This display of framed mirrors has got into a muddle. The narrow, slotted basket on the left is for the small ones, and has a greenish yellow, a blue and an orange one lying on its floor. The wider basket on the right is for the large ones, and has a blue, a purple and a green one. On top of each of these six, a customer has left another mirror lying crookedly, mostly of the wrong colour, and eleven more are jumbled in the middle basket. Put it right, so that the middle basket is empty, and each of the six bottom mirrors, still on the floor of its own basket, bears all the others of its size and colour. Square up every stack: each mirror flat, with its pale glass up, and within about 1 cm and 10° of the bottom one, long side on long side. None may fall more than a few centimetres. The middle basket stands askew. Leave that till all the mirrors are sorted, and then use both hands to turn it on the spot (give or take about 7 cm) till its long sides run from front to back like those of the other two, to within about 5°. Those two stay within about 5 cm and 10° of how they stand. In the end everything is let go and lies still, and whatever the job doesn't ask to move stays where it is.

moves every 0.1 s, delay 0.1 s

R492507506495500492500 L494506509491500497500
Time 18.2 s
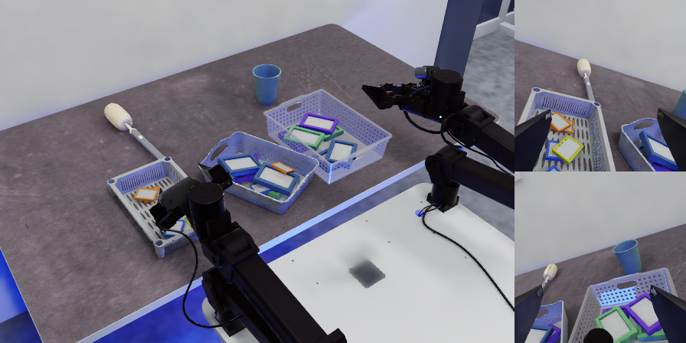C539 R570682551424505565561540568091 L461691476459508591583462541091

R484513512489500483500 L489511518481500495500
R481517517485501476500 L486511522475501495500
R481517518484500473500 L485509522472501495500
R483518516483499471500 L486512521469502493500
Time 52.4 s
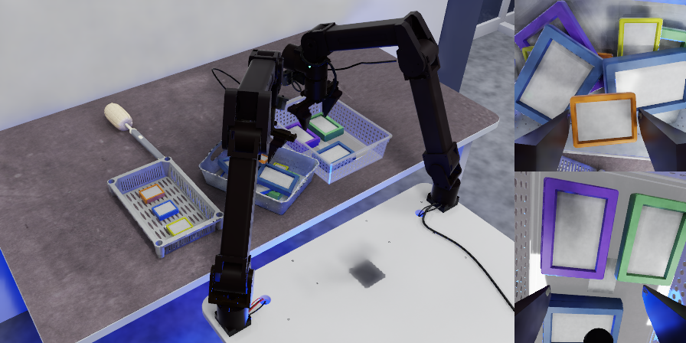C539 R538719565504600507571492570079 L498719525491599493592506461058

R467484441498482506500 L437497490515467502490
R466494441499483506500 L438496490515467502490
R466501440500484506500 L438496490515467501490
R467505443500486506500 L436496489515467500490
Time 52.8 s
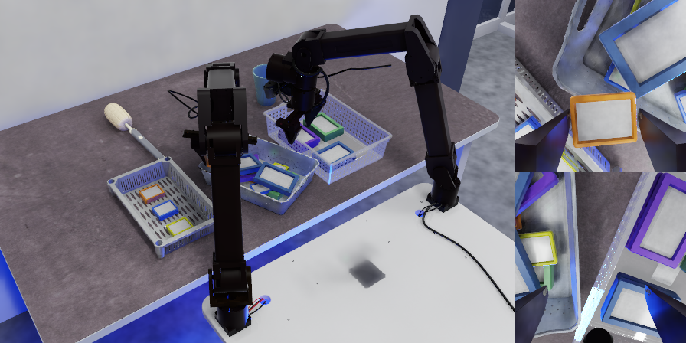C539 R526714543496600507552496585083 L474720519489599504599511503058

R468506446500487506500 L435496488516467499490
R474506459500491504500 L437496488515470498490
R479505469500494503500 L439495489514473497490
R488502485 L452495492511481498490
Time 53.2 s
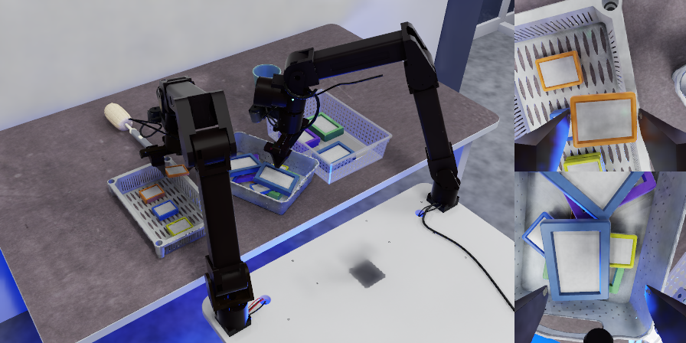C539 R516717524490599506538498592083 L449720512485598515589507544058

R495501494 L464495495508487499490
R498500500 L483495499505495499490
R498500500 L493496501503498500490
R498500500 L499496503
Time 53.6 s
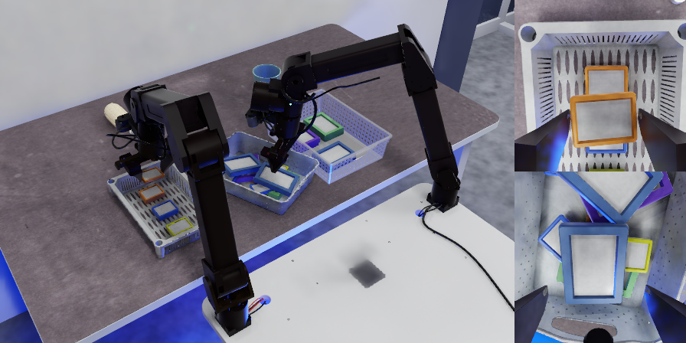C539 R514717522489599506537499593083 L438720510484597519581502558058

R498500500 L499496503
L499496503
L499496503
L500496502
L500497502
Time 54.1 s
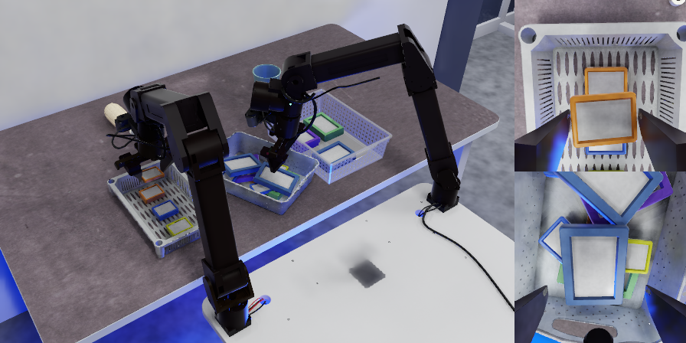C539 R514717522488599506537499593083 L438720510484597520581501558058

L500497501
hold
hold
hold
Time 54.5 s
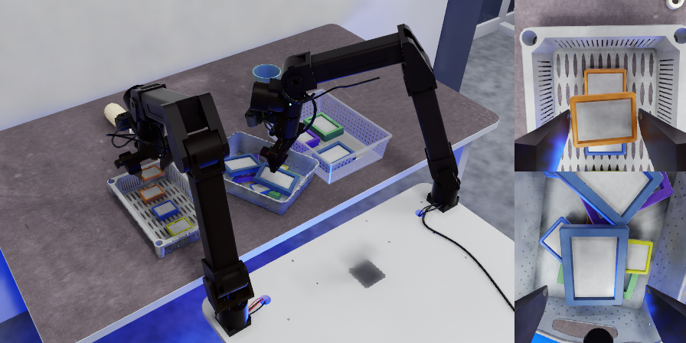C539 R514717522488599506537499593083 L438719510484597521581501558058

hold
R499511499501500502500 L497513504501502498490
R498523499501500505500 L495526508502503497490
R497529499501500506500 L494537509501504497490
R494527499501500506500 L494539509500504497490
R493520500501499505500 L495531507501503498490
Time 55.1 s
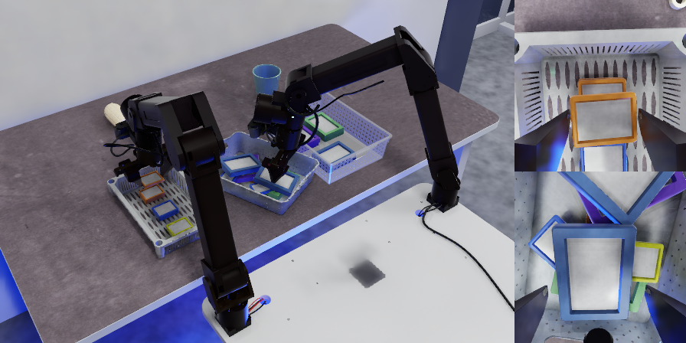C539 R514726521485599507538499593083 L436728513488597523583497556058

R494515500 L496524504
R496510500500500501493 L498513501500500500514
R498506500500500500493 L499508500499500500513
R500503500500500500480 L502499497499500500509
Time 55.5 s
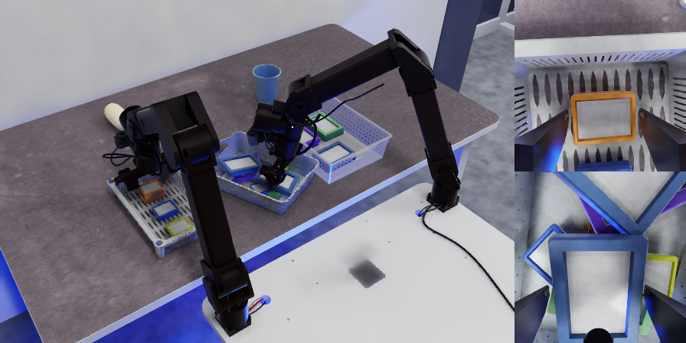C539 R512731521481598507538500593079 L435734515489596525584496554065

R501502500500499500483 L505492495
R502493500500499500491 L515485496497501499500
R502485500500499500495 L523481496496502499500
R505471501500499499495 L535479498494502498500
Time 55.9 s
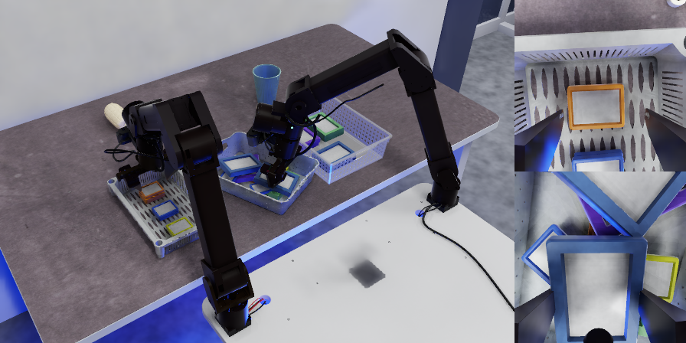C539 R512730522481598508538500593066 L439730515490597524584495553070

R507462502500498499495 L540479497493502498500
R524465513501487496505 L550478498491503498500
R538472523503476493500 L554477498489504498500
R546486530503467490500 L560481499489504497500
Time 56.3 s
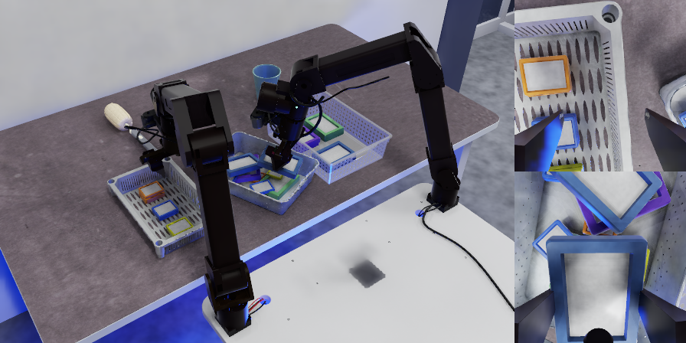C539 R516718525482598508530498595066 L456720517493598518587497549070

R546496529502462489500 L561488497488504497500
R545501527500460489500 L562500496487504497505
R543501526499460491500 L562506497487504497505
R544501527498460492500 L559510498489503497500
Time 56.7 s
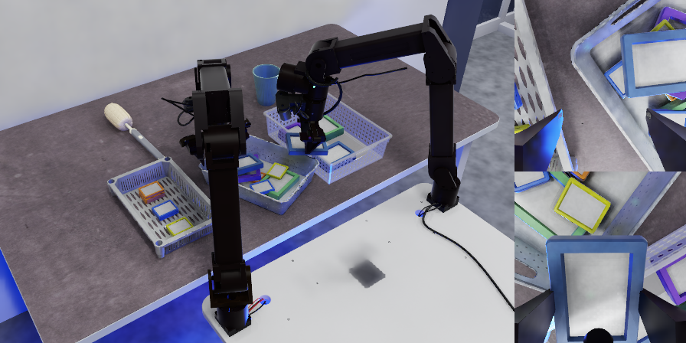C539 R533716538492600506488493599066 L480715518498600507591499542073

R545501528497460492500 L556511499490502497500
R538501523497468494500 L542509499492501498500
R532501516496475496500 L531508498494500499500
R518500506497485498500 L514505497496499500500
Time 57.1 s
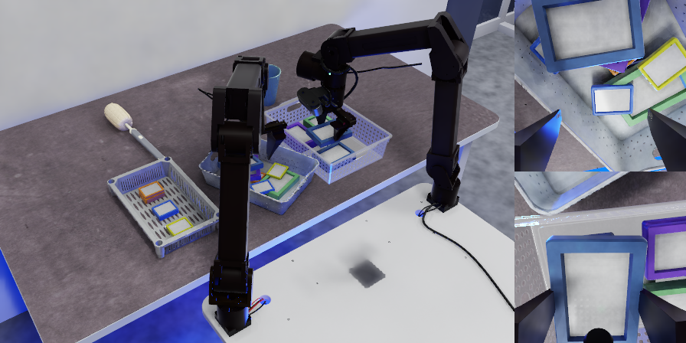C539 R548716550500600503449497586066 L500718520502600498592499538074

R507499499497493499500 L504504496497499500500
R501499494497497500500 L498504496497499501500
R501499494497498500500 L497504497
R501499494 L497504497
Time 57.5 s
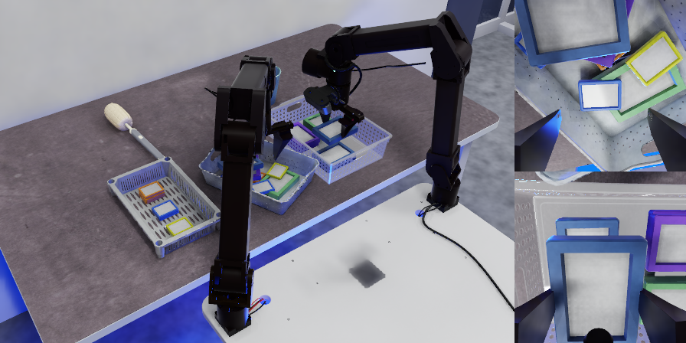C539 R551716552501600503442499582066 L503718520503600497592498539074

R501499494 L497504497
R501499496 L497503498
R500499497 L498502498
L498501499
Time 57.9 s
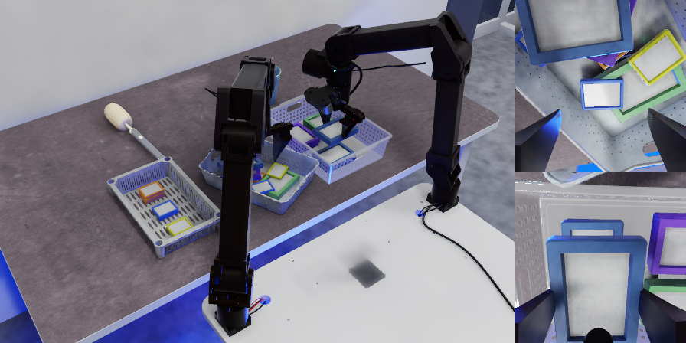C539 R551716551501600501441500581066 L503719519503600495592499539074

hold
hold
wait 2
R500514500 L501512498501500501500
R500527500 L503525497503499501500
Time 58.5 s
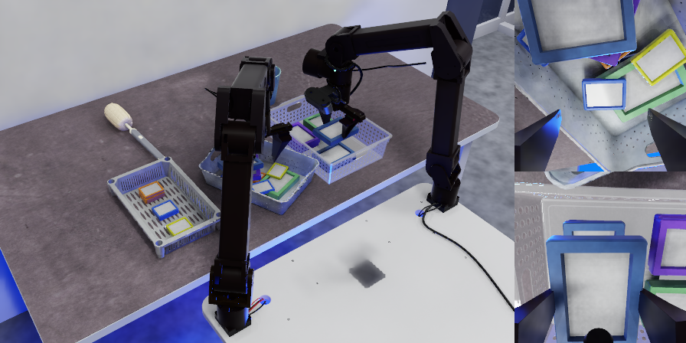C539 R551717551501600500441501581066 L502720518502600494592501539074

R499535500 L504530498504499501500
R497535502501501502500 L505528502506499501500
R496528502 L504522504505499501500
R496522502 L503516504503500500500
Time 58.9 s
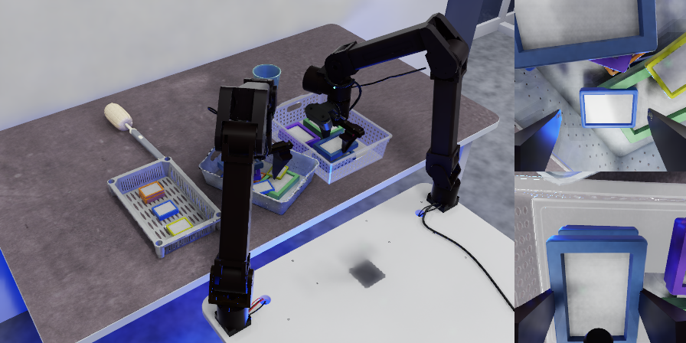C539 R552728550502600500441501581066 L503731516500600496591502541074

R497512502501501501515 L502509504502500500491
R499505501500501500515 L502506502501500500491
R498496501500501500510 L502503501501500500479
R497490500 L502501501501501500484
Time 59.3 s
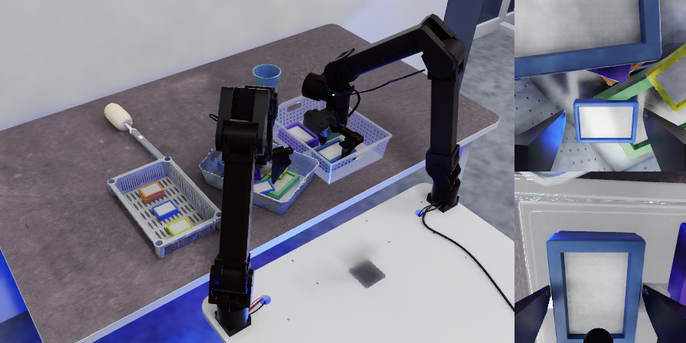C539 R551732550500600500441500581079 L503735517500600498591501541063

R493486499 L501493500500501500491
R490483497499501500500 L501486501500501500493
R483482496498502501500 L501475500501501500493
R478481494497503501500 L500467499501501500493
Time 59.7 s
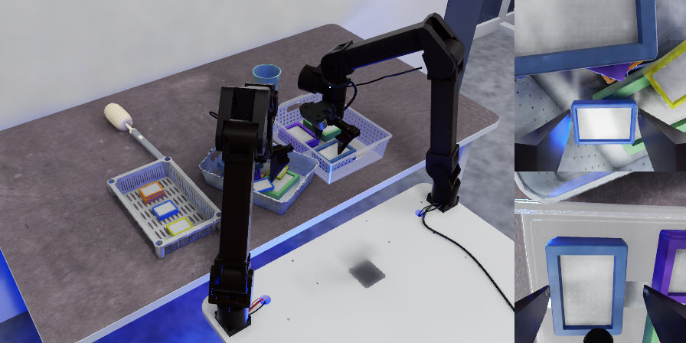C539 R547726550499600500441499581079 L503732517500600497591501541057

R470480492496504501500 L486464496501499500490
R465478491495504501500 L472466492500498500490
R457480490494504502500 L454477486500496500490
R452481489493505502500 L445487483500496500490
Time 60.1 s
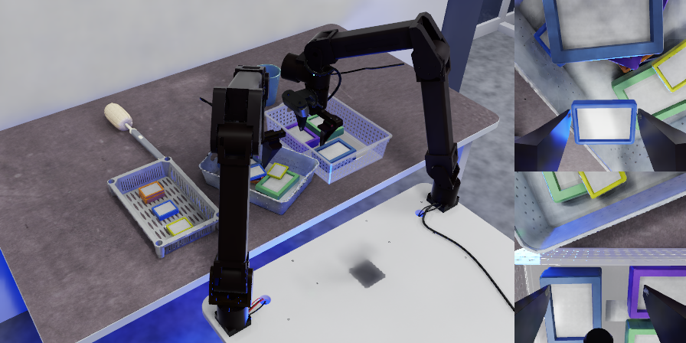C539 R534717548496600496443501582079 L496721516500600498590501544057

R446490487492505502505 L440496482500495500490
R444497486492505502505 L439499483501495500490
R446506487493505501500 L439499484502496500490
R450509488494505501500 L439498484502496500490
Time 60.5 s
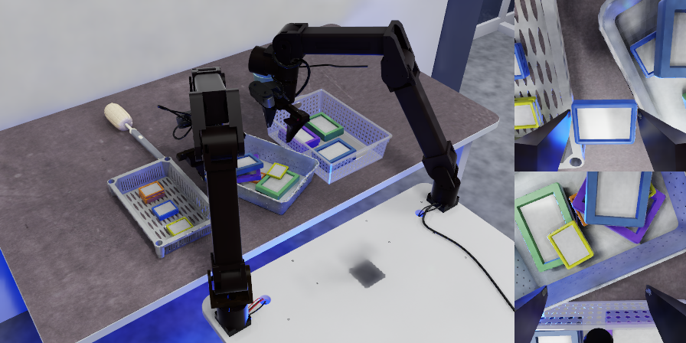C539 R512713543490599488446505584084 L473719508501600497585501553057

R463510491496504500500 L443498485502497500490
R473509493497503500500 L447498486501497501490
R487506497498502499500 L460498491
R496505499 L470499493501500500490
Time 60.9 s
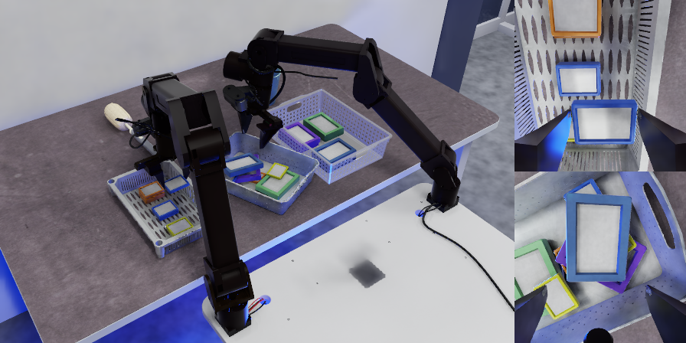C539 R498715540488598484449508585084 L451719502500600498581501559057

R501504501 L486499497
R500504501 L496499500
R500504501 L502499503
R500504501 L502499503
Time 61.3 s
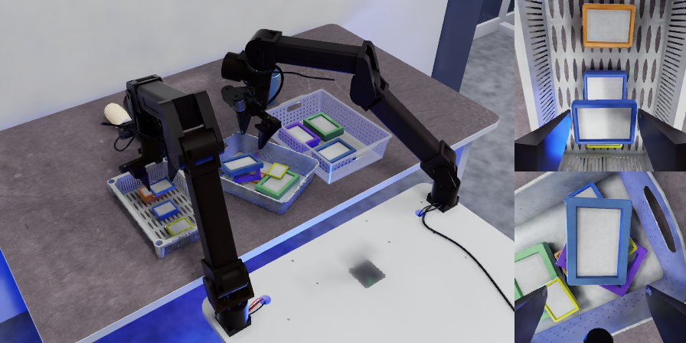C539 R497715540488598483449509586084 L445719500500600498581501559057

R500504501 L502499503
R500503501 L502499503
R499502501 L502499502
L502499502
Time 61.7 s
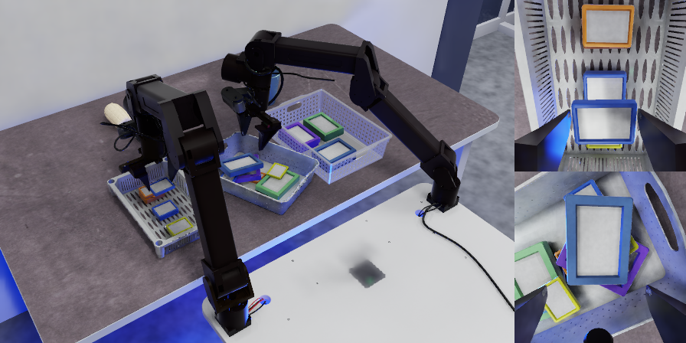C539 R498716540489598483450509586084 L445719500500600498581501559057

hold
hold
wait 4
R495511497497501499500 L500513500
R490522494494501498500 L500526501500500501490
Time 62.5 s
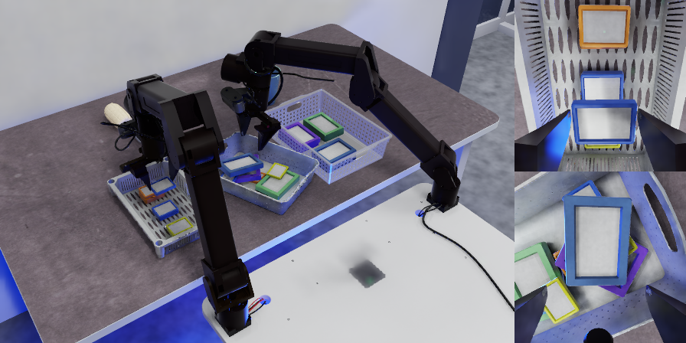C539 R497716540489598483450509586084 L445720501500600498581501558057

R489531491492501497500 L500535501
R491531490493500498500 L499536502500501502490
R493523491496500499500 L498529501
R495517493498500499500 L498522501
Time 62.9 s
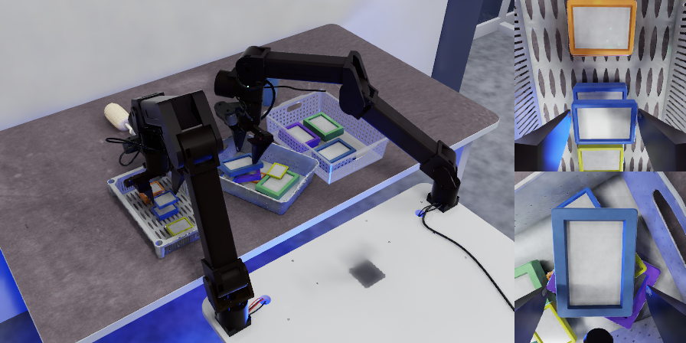C539 R494727537491596475451518586084 L446731501500600499582501558057

R498511494499500499491 L497512500500500501514
R500507496500500499491 L498506499499500501513
R500503498500499500480 L499496498499500501509
R500501499500499500484 L499489498
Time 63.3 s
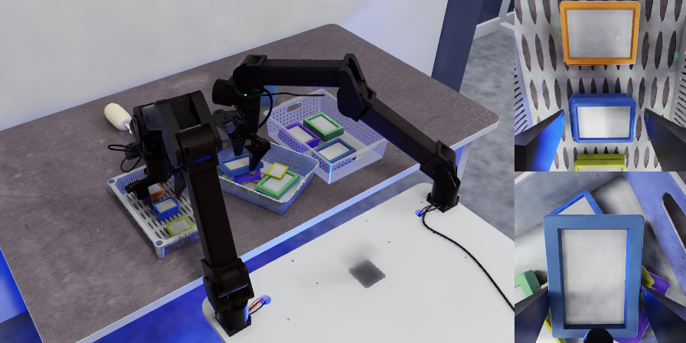C539 R493731536492596474452519586073 L446735502500600499582501558069

R501492500500499500491 L503479499499499500500
R501485500500499501495 L507473501
R504474501501499503495 L518474505499496500500
R506467502501499504495 L527479508499494500500
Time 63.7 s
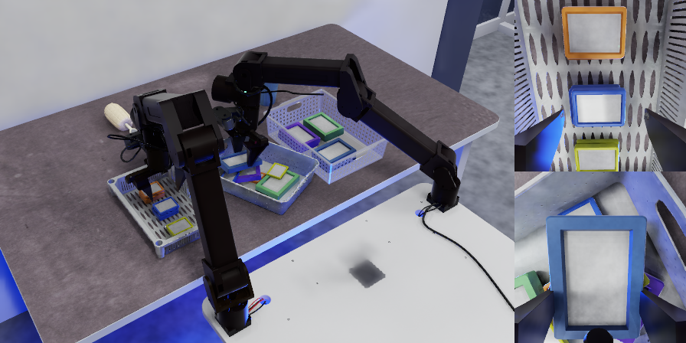C539 R492728536491596474452518586066 L447727503499600500582501558069

R520463507502499501505 L540485513499492500500
R535467511501498496500 L546489517499489500500
R553481515503497496500 L554493521499487500500
R564492518506496498500 L556497523499484500500
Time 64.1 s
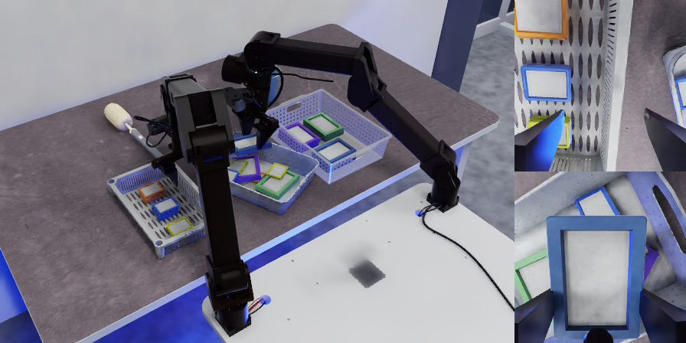C539 R501716539491596475451518586066 L463721510499600500577501564069

R564496520509495502500 L559499524498483499505
R560498520509494504500 L560499524498482499505
R561500520509493504500 L561498524498481500500
R562500520509494503500 L561498524498481500500
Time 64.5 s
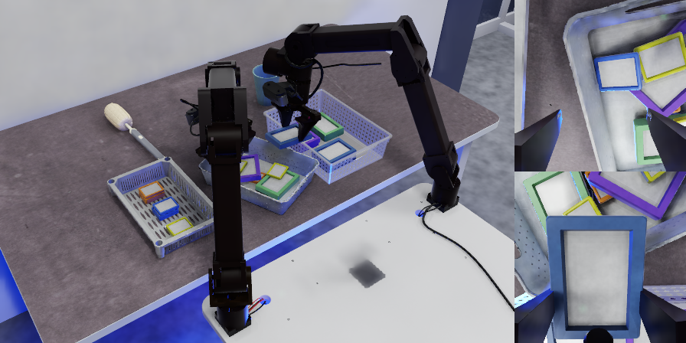C539 R527715545492598482448511585066 L486720521500600500565500576073

R560499519508494502500 L557499522498483500500
R557499517507494502500 L553500520498485501500
R545500513506495501500 L539501514497488501500
R534499510505496501500 L528502508497491502500
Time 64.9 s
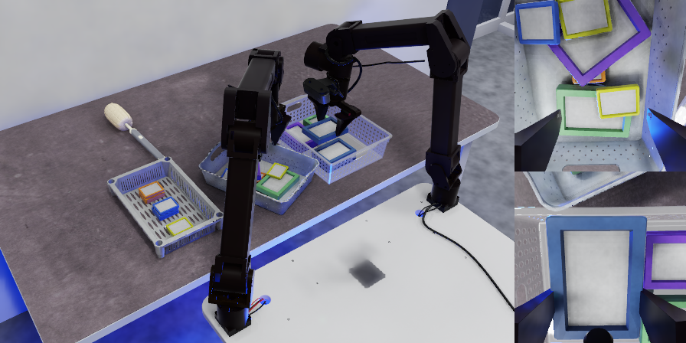C539 R549715552490599489444503583066 L509718532501600501551499586073

R517499505503497500500 L510502502497494502500
R508499502 L501503498498497502500
R503499499 L496503497498498502500
R502499499 L496503498
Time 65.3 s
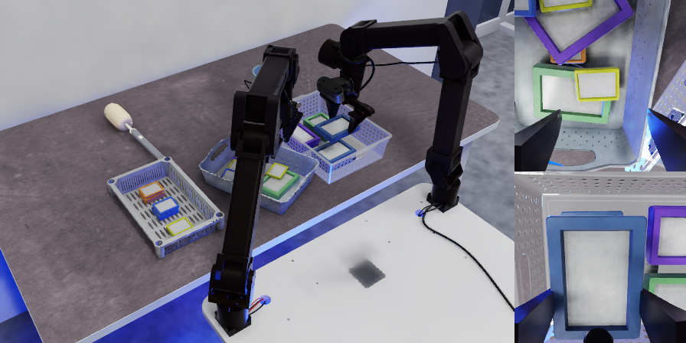C539 R555715554490599492443501582066 L515718533501600499547500588073

R502499499 L496502498
R502499499 L496503498
R502499499 L496503499
L496502499
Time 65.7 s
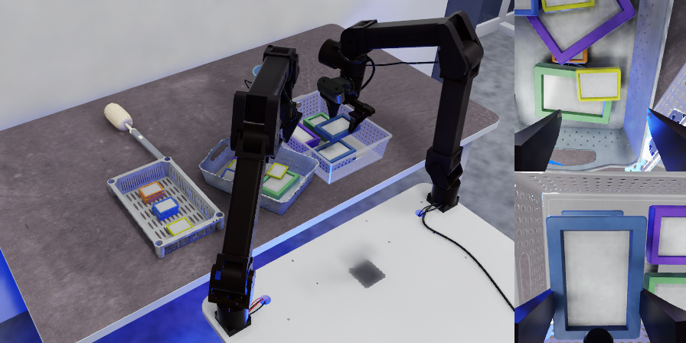C539 R555715554490599493442500582066 L515718533501600499546500589073

L497501499
hold
hold
hold
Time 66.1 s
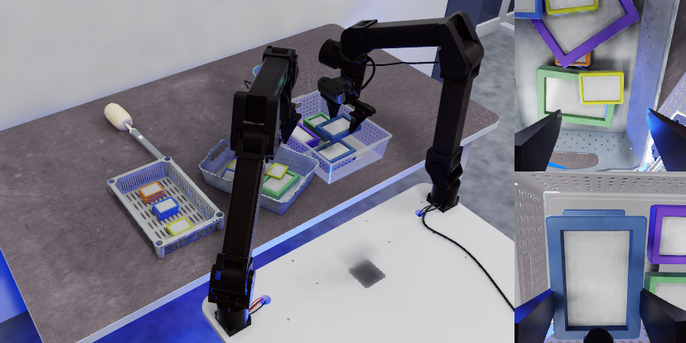C539 R556715554490599493442500581066 L514719533500600498546502589073

hold
R498513499 L500512500
R497525498 L500525499
R495533498499501500500 L501531501501499500500
R493533500 L501528504503498499500
R494526501 L501520505503499499500
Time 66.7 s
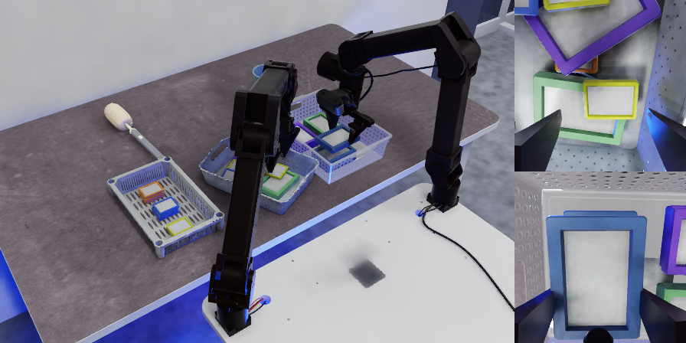C539 R556724552492599491441502581066 L514729531499600495545505589073

R494519501 L502514505503500499500
R495509501501501501515 L502508504503500499491
R497504501500501500515 L502505503502500499491
R497495501500501500510 L502500504502500499480
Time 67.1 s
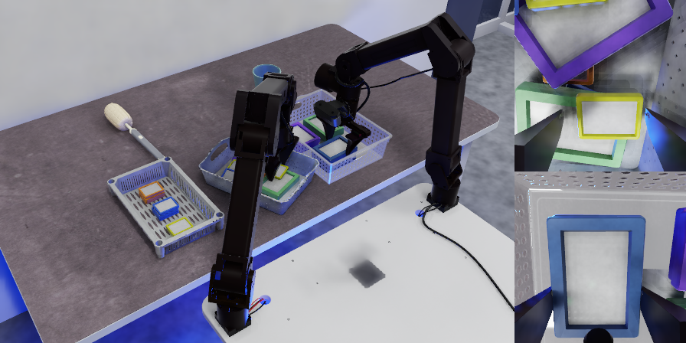C539 R554730552491599491441502581074 L514735531499600496544503590068

R497489501 L502499504502500499484
R494484497501500500500 L502491503501500499491
R491483493501499499500 L502483503501500499493
R484481488501497499500 L496473497501501499493
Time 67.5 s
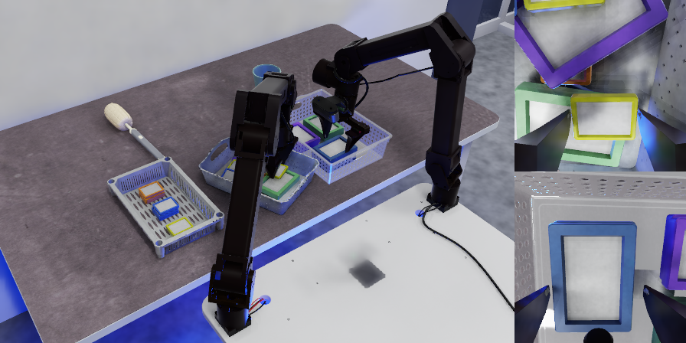C539 R552726552491599492440501580080 L514734532499600498544502590057

R479480485502496498500 L489468490500502500493
R471481479502493497500 L474470479500506499490
R466483476503492497500 L463477470500509499490
R457488470503490496505 L452487462501513499490
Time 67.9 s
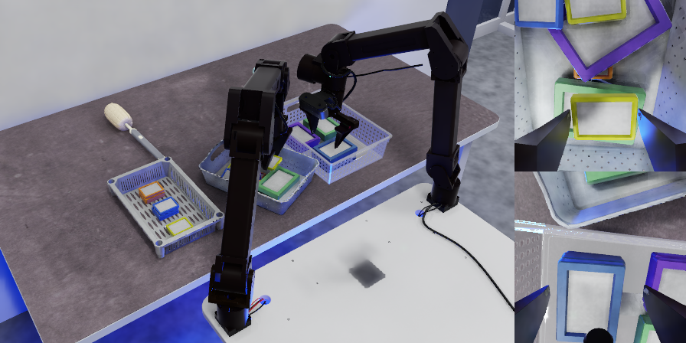C539 R542718545493600495433500574080 L507724526499600497547503588058

R452492467504489496505 L449492461502516499490
R453501466504490495500 L448494461503518499490
R456506469504491495500 L447495461503519499490
R466508477503494496500 L447495461503519500490
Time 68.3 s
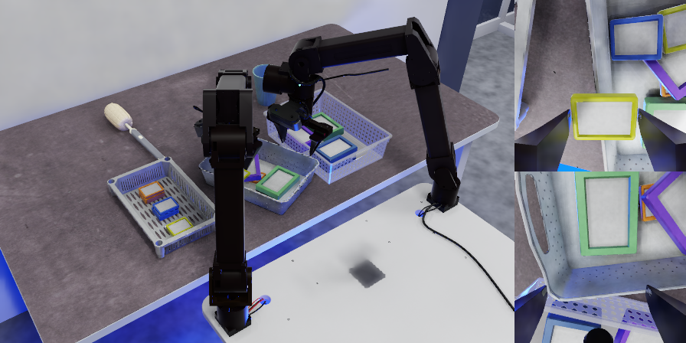C539 R524716532498600499422499562084 L487721509500600496561503580058

R476507484502497497500 L447495461502519500490
R489504494 L449495462502518500490
R496503498 L450495463502517500490
R500502501 L461496472503514500490
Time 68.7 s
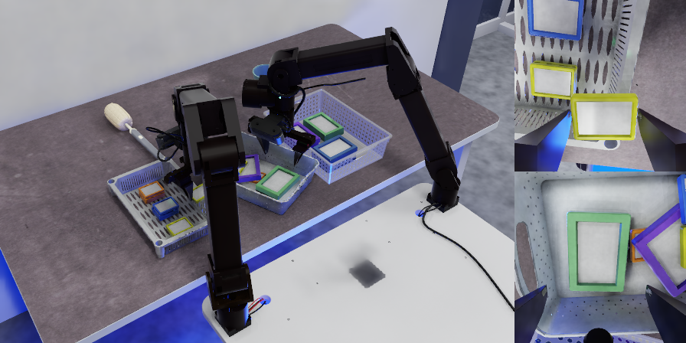C539 R516718526501600501418500558084 L466720492500600496574502567057

R499502501 L471496480503511500490
R499502501 L486497492503507499490
R499502501 L496497500502504499490
L502498504502503499490
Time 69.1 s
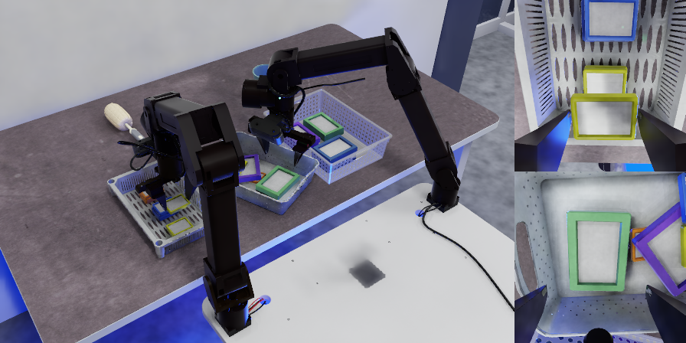C539 R516718526501600501419500558084 L456719484500600497580502560057

L502498504
L502498504
L502498504
L502498504
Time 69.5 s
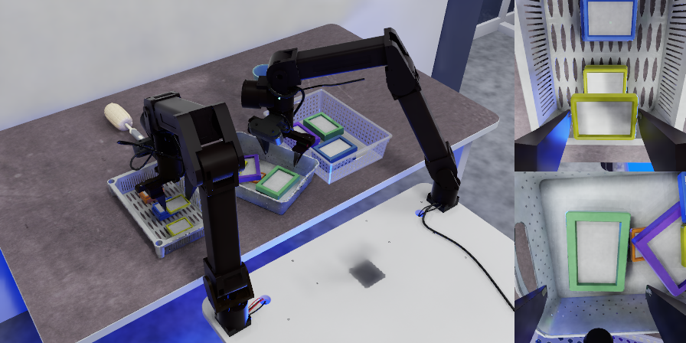C539 R516718526501600501419500558084 L456719484500600497581502559057

L501498503
L501499502
hold
hold
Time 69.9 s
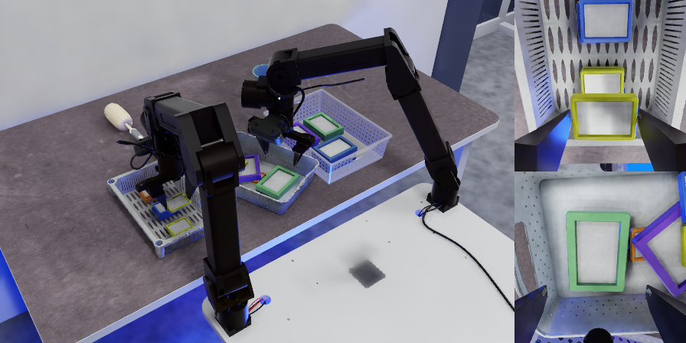C539 R516718526501600501419500559084 L456719485500600498581501558057

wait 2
R500514501 L500513500500500501490
R500527501 L500527500500500502490
R500536502499501501500 L500535500499500503490
R498537502 L498536501499499503490
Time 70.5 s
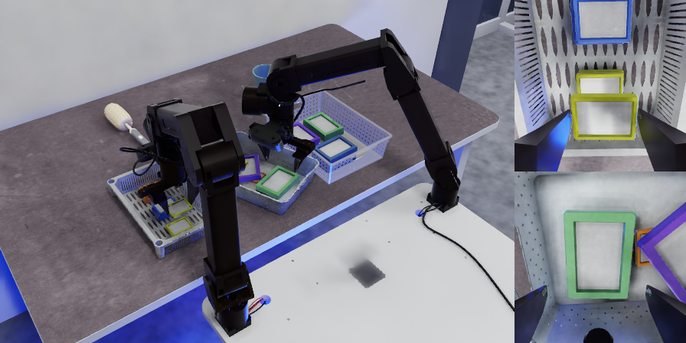C539 R516725526502600501419501559084 L457725485500600499582501557057

R497529501 L497529501
R497521499 L496522501
R498511498499500501491 L497512500500499502514
R498507498499500501491 L498506499500500501513
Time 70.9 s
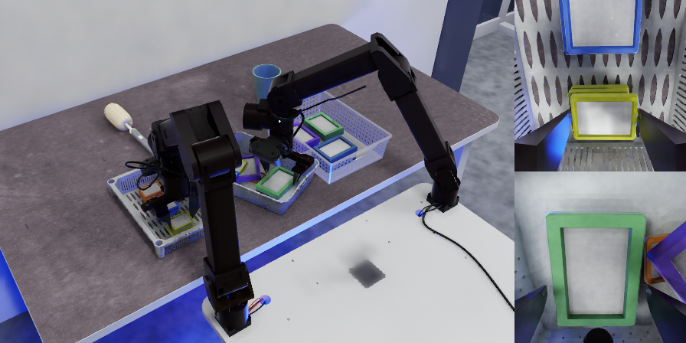C539 R516735527501600501420500560083 L457734485498600499582502557059

R500504498499500500479 L499496499499500501509
R501503498499500499484 L500488499
R502495497499500499491 L505480506500504499500
R502487497499499499495 L510477512501509498500
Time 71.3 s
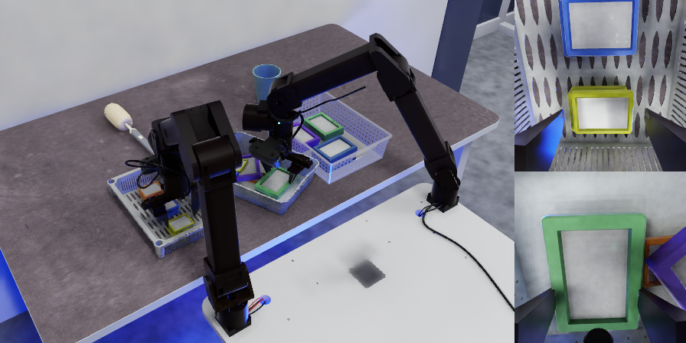C539 R515735527500600501420500560066 L457732486498600499582502557069

R502473498499499500495 L518480520504518495500
R501463497499500500495 L522484525506526493500
R507458506499509500505 L523489527507530493493
R514459515499519499500 L523494527508531493493
